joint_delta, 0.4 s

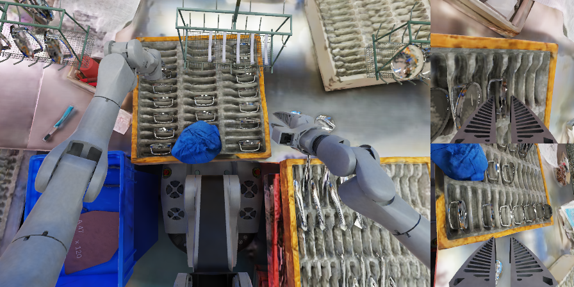R joints -91 -64 -13 -134 -19 -38 38, 439 -227 199, 52 22 -82, 85 -9 52, 30. L joints 33 14 29 -49 -125 -9 56, 682 199 106, 38 -9 -92, 93 2 38, 30. Camera 211 1 951, 19 -2 -98, -1 -100 2

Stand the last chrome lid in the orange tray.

R500500500500500500500501 L549527488392506472524501
